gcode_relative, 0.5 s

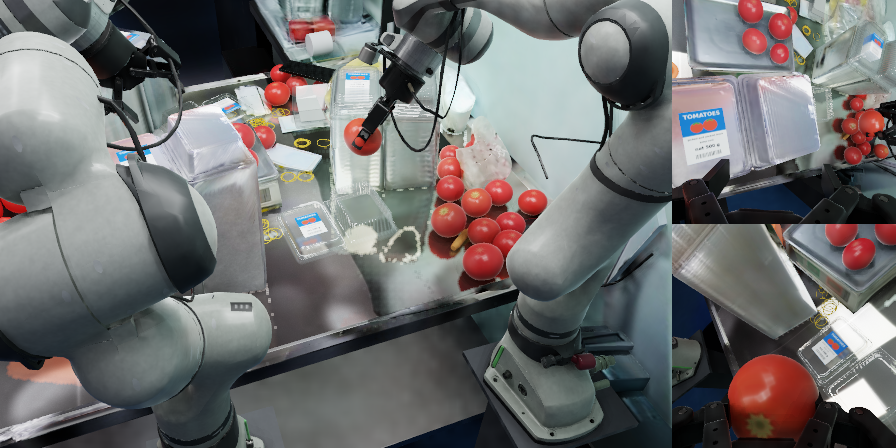R 419 -106 293, -7 60 -79, 79 -45 -41, 65. L 385 257 467, 18 -46 -87, -5 -89 46, 88. Camera -538 251 1007, 70 -22 -68, -31 -95 0

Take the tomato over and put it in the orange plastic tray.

T1 G91 G1 X5.8 Y46.9 Z43.5 A9.3 B-8.2 C3.4 S24.9
T2 G91 G1 X4.9 Y-24.3 Z12.1 A-8.3 B2.5 C-1.6 S88.2
